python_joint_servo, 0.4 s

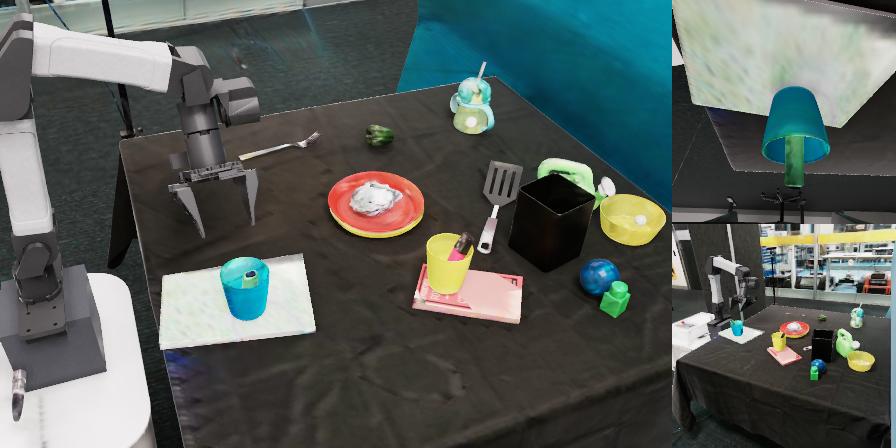R joints -1 95 78 -71 32 -95, 304 -131 172, 2 -53 -85, 100 6 -2, 74. Camera 175 -959 805, 27 74 -61, 94 -34 0
arm.servo_j([-0.014, 1.659, 1.357, -1.235, 0.552, -1.659])
arm.gripper.move(0.074)

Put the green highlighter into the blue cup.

arm.servo_j([-0.013, 1.631, 1.380, -1.285, 0.556, -1.647])
